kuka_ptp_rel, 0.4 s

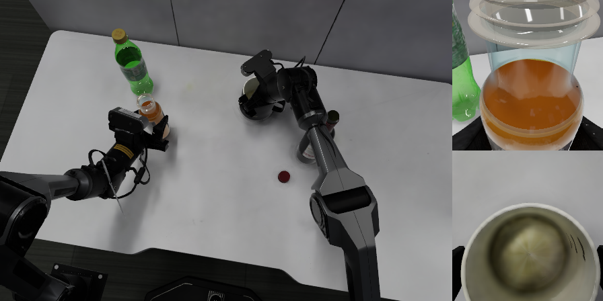R joints 24 150 -139 9 61 -27, 539 -31 73, 31 32 -90, 73 -69 0, 99. L joints -14 107 -32 0 -48 1, 418 213 102, 90 -20 -39, -22 -98 -1, 53. Camera 99 -23 864, 33 6 -94, 17 -98 0

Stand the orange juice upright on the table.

R: GRIP(98.9)
L: PTP_REL {A1 0.16, A2 0.75, A3 0.34, A4 0.28, A5 2.89, A6 -0.28}
L: GRIP(11.8)
